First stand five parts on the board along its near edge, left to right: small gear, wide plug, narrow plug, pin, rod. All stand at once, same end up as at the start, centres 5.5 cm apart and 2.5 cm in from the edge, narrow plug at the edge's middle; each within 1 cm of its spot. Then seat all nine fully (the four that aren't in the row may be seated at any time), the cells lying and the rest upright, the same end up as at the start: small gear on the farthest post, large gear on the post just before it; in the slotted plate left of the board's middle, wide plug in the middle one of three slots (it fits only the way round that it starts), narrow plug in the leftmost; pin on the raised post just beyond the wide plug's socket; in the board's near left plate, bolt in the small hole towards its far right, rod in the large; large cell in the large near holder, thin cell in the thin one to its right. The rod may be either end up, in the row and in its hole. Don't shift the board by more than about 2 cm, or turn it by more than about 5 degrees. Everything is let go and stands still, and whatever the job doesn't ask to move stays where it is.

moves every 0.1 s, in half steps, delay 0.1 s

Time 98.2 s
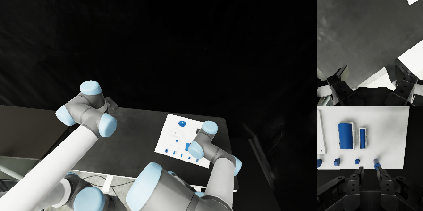C545 R569714354501600500595499470028 L429662367500600502571502430085

R506524497
R504512498
hold
hold
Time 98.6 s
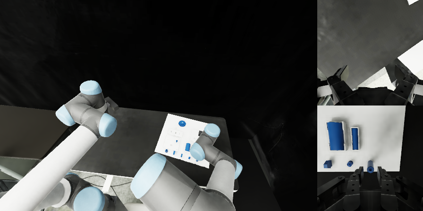C545 R571718353501600500595499470028 L429662367500600502571502430085

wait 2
R486484503
R473468506
R428462524
R390468536
R355482547
